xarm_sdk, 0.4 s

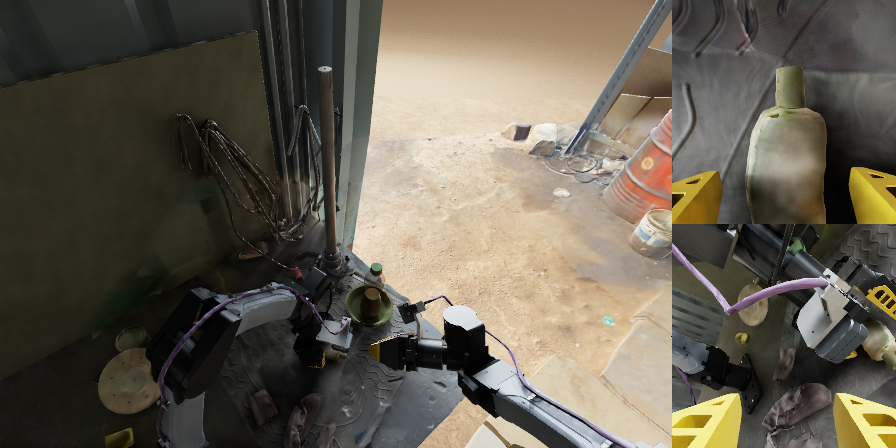R 214 -61 171, 20 93 -30, 50 -36 -79, 43. L 271 53 21, -11 -40 -91, -97 24 2, 60. Camera -95 25 867, 69 2 -73, 4 -100 2
right.set_servo_cartesian([213.5, -60.9, 171.1, -110.7, -32.9, -0.5])
right.set_gripper_position(396)
left.set_servo_cartesian([270.6, 52.7, 21.5, 179.0, -24.3, -103.6])
left.set_gripper_position(544)

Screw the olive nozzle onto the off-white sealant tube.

right.set_servo_cartesian([213.5, -60.9, 171.1, -110.7, -32.8, -0.5])
right.set_gripper_position(405)
left.set_servo_cartesian([271.3, 52.3, 61.0, 179.0, -24.3, -103.5])
left.set_gripper_position(551)
